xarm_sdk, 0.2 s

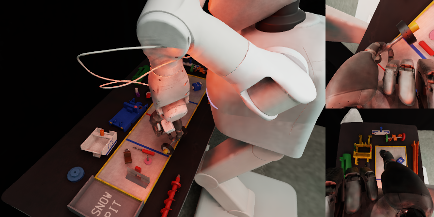R 434 -283 202, 6 -85 -52, -76 -38 53, 47, tips -57 -65 199, -55 -124 200, -28 -77 96, -8 -81 90, 9 -89 81. L 255 145 79, -42 21 -88, 87 -19 -46, 13, tips -48 82 192, -48 104 192, -29 79 95, -10 81 92, 9 88 82. Camera 94 682 765, 27 -68 -68, -93 -36 0
right.set_servo_cartesian([433.9, -283.3, 201.7, 134.6, -42.0, -29.2])
right.set_gripper_position(429)
right.move_thumb(-57.0, -64.9, 199.2)
right.move_index(-55.5, -123.7, 200.2)
right.move_middle(-28.1, -76.6, 96.3)
right.move_ring(-8.0, -81.2, 89.5)
right.move_little(9.5, -88.5, 80.6)
left.set_servo_cartesian([254.7, 144.7, 78.8, -152.7, -6.1, 74.5])
left.set_gripper_position(117)
left.move_thumb(-48.4, 82.0, 191.9)
left.move_index(-48.5, 104.4, 192.4)
left.move_middle(-28.7, 78.6, 95.2)
left.move_ring(-9.8, 81.0, 91.6)
left.move_little(8.6, 87.5, 81.6)

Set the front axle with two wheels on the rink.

right.set_servo_cartesian([433.8, -283.3, 201.8, 134.7, -42.1, -29.3])
right.set_gripper_position(425)
right.move_index(-55.6, -123.9, 200.3)
left.set_servo_cartesian([279.9, 124.5, 72.7, -156.5, -4.3, 61.4])
left.set_gripper_position(0)
